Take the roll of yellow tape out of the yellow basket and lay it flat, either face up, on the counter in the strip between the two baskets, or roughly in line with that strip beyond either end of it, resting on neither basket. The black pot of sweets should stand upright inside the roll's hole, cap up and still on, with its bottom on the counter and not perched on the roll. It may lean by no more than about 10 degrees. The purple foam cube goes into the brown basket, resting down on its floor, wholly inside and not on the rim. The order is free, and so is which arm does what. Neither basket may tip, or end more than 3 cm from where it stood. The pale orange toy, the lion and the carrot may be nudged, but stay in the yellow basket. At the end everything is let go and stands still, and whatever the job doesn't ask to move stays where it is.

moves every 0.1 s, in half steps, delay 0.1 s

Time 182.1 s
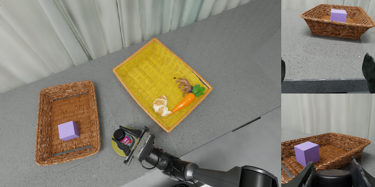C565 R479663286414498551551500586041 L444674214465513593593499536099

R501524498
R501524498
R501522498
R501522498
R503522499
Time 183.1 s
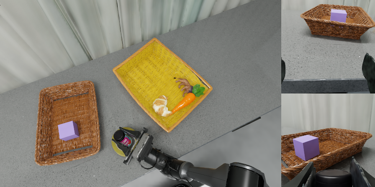C565 R478669287414499551551500586041 L444674214465513593593499536099

R505518498
R505516498
R505512498
R505516498
R500500500500500500490
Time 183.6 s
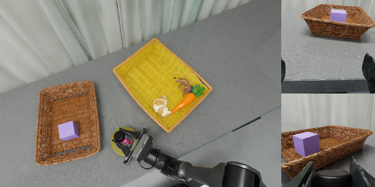C565 R478671286414499551551500586041 L444674214465513593593499536099

hold
R500506500
R500506500
R501504498499500497530
R501504498500500500530
R501506498499500497520
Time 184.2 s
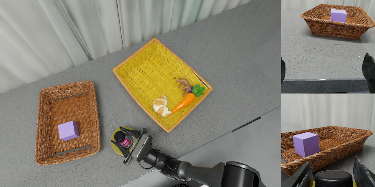C565 R478671286414499551551500586057 L444674214465513593593499536099

R503504499
R502504501
R502504501
hold
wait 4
R503490499
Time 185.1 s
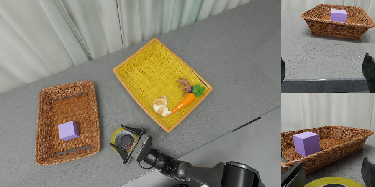C565 R478671286414499551551500586069 L444674214465513593593499536099

R505476498
R509448495
R512426494
R514416493
R512416493
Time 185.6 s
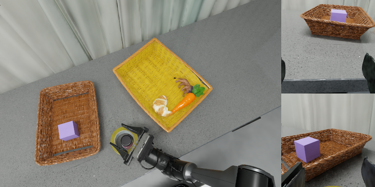C565 R479662286414501551551500586069 L444674214465513593593499536099

R510428494
R505436494
R503452495
R500464496
R499478497
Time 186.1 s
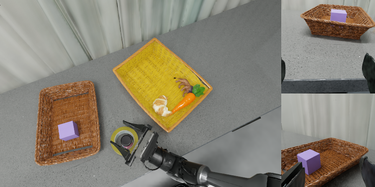C565 R481652285414501551551500586069 L444674214465513593593499536099

R496486498
R494490499
R494490499
R496490500
R496492500
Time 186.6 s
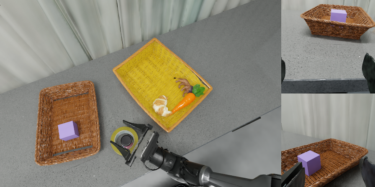C565 R481650285414501551551500586069 L444674214465513593593499536099

R496494498
R496496498
hold
hold
hold
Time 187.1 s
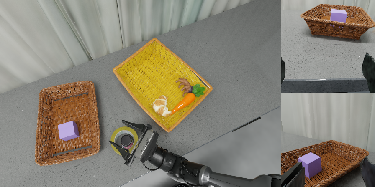C565 R481649285414500551551500586069 L444674214465513593593499536099

hold
hold
hold
hold
hold
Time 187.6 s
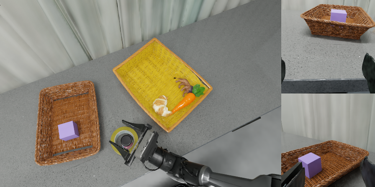C565 R481649285414500551551500586069 L444674214465513593593499536099

hold
hold
hold
hold
hold
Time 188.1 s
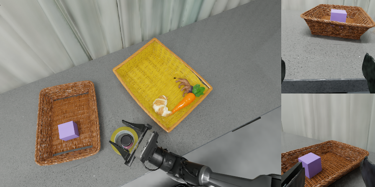C565 R481649285414500551551500586069 L444674214465513593593499536099

hold
hold
hold
hold
hold
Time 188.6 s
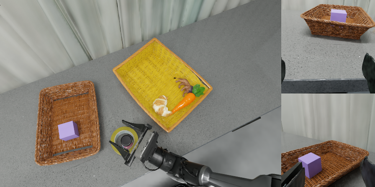C565 R481649285414500551551500586069 L444674214465513593593499536099

done
